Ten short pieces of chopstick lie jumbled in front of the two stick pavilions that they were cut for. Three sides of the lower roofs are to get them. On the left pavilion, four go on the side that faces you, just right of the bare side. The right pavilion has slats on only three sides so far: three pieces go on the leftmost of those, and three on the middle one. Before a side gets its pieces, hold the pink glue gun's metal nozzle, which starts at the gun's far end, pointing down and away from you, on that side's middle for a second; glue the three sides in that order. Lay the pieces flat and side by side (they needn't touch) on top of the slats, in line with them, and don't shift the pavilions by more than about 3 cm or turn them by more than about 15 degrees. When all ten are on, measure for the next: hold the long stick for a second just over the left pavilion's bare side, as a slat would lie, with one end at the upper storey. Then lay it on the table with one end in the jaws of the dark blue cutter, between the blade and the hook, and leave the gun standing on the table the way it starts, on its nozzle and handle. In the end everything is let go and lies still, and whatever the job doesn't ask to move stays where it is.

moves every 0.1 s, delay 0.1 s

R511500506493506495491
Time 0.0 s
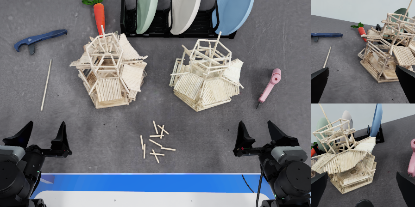C566 R566671316480517596593534514092 L429672314514520597597478491092

R522500513485512491491
R533496521479519486482
R539495524476522483486
R541501535473523485481
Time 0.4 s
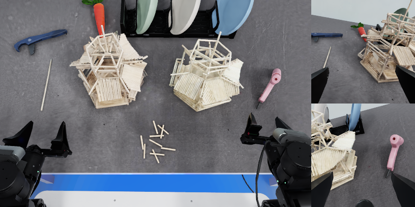C566 R572672321495536593596526495078 L429672314514520597597478491092

R541506543472524489487
R534511553475522497488
R527514558479520503494
R518514550485515505495
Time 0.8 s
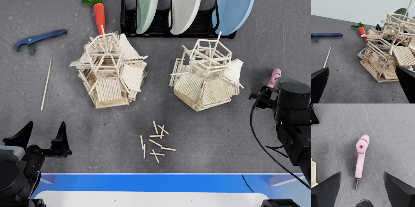C566 R588674341528567569592503460056 L429672314514520597597478491092

R513513538488512505500
R507507519493508503500
R504504506497504502500
R501502499
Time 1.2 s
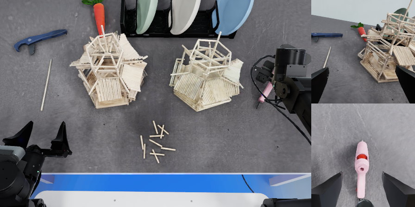C566 R592678354533577555586501448053 L429672314514520597597478491092

hold
hold
hold
R503510507
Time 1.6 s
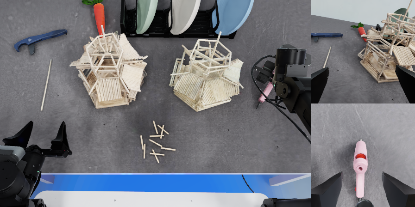C566 R592678353533577555585501448053 L429672314514520597597478491092

R506520513
R508526517
R508527517
R507527515500500500495
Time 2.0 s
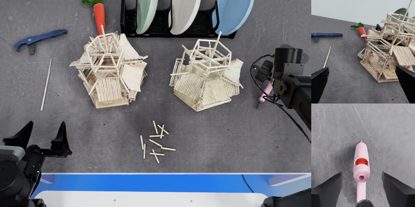C566 R594685358533577554585501447053 L429672314514520597597478491092

R507526513500500500495
R506523511501499500495
R506521510
R503514506
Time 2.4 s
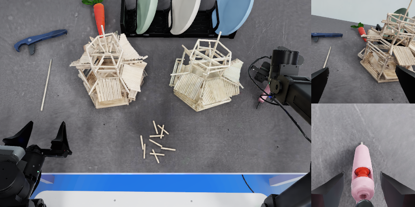C566 R597694363533577554584501446047 L429672314514520597597478491092

R501507502
R499502500500499499460
R499502499499499499460
R500503499499500500468
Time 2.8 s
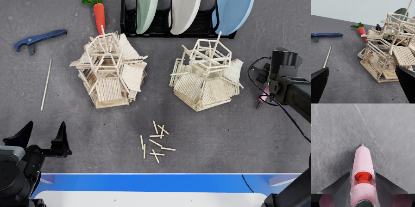C566 R597696364533577555585501447028 L429672314514520597597478491092

R500502499499500500476
R500502499499500500476
R500502499499500500476
R500502499
R500502499
R500488496
R499474493
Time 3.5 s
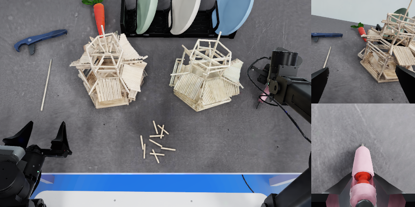C566 R597696364534577555585501447025 L429672314514520597597478491092

R497458487500498500490
R495447487502497500490
R490446478501494501490
R485448469499492501490
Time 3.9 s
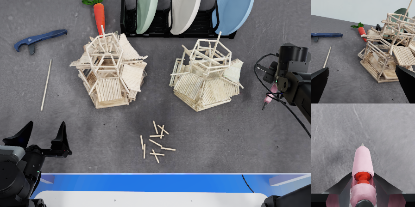C566 R596683358532578554586500449025 L429672314514520597597478491092

R481449464498490501490
R481449464499489501490
R474452462499488502490
R467456460499487502490
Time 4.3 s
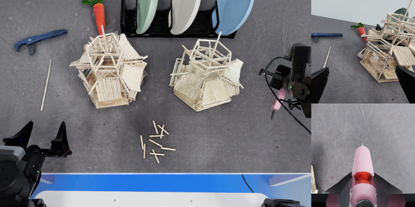C566 R590665344524580555592500460025 L429672314514520597597478491092

R454466461499486501490
R447475462500486501490
R442485464501488501490
R440489466502489500490
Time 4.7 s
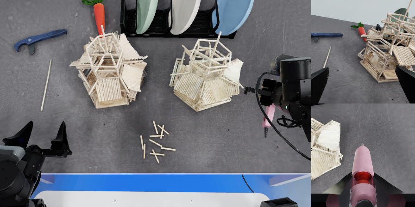C566 R571655329511582556598500480025 L429672314514520597597478491092

R439492470503490501490
R440493473503491501490
R439494481503491502490
R438496488503491502490
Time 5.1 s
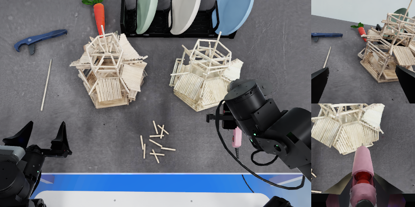C566 R546654316501583556600499499025 L429672314514520597597478491092

R439498497504491502490
R438498503504491503490
R438498510504491504490
R438499514504490504490
